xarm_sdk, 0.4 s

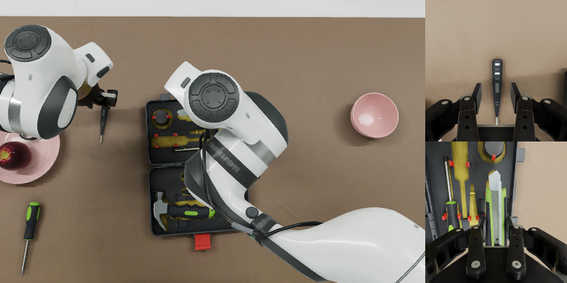R 641 -3 113, 21 2 -98, 97 9 21, 34. L 671 280 52, 0 0 -100, -7 -100 0, 42. Camera 439 7 869, 16 -2 -99, -1 -100 2
right.set_servo_cartesian([640.6, -2.6, 113.5, 168.1, 0.2, 95.4])
right.set_gripper_position(333)
left.set_servo_cartesian([670.7, 279.6, 51.5, -179.9, 0.2, -4.0])
left.set_gripper_position(410)

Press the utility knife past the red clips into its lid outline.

right.set_servo_cartesian([654.7, 1.6, 78.7, 167.9, 0.1, 93.6])
right.set_gripper_position(0)
left.set_servo_cartesian([670.6, 279.7, 51.8, -179.9, 0.3, -4.0])
left.set_gripper_position(405)
